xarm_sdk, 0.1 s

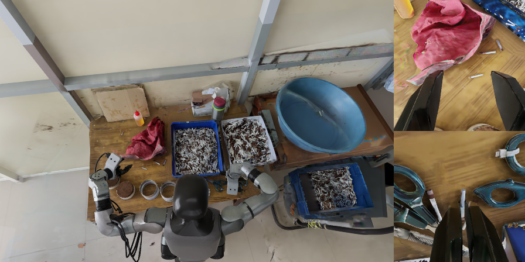R 234 -173 13, 1 2 -100, 6 100 2, 3. L 250 325 143, 68 -45 -57, -54 -84 1, 47. Camera -121 1 1166, 48 1 -88, 5 -100 2
right.set_servo_cartesian([233.8, -173.1, 13.0, 178.8, 0.3, 176.3])
right.set_gripper_position(30)
left.set_servo_cartesian([250.1, 325.0, 142.9, 178.9, -54.9, -31.9])
left.set_gripper_position(488)

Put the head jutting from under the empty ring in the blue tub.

right.set_servo_cartesian([230.5, -178.0, 7.0, 180.1, -0.2, 175.7])
right.set_gripper_position(0)
left.set_servo_cartesian([250.1, 324.7, 142.8, 178.8, -55.0, -31.9])
left.set_gripper_position(492)
